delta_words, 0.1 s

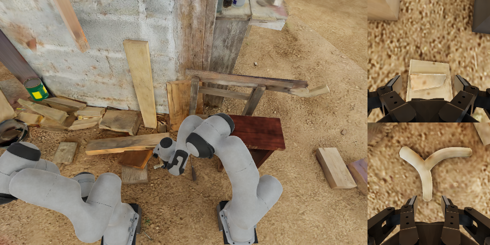R -87 1304 500, -2 100 1, 45 0 89, 40. L -498 1337 292, 34 94 6, 16 0 -99, 85. Camera 1376, 1 84 54, 100 -1 0

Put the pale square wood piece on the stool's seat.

R left 4 down 9 tipaway 0 L right 6 down 1 tipright 1 open 1
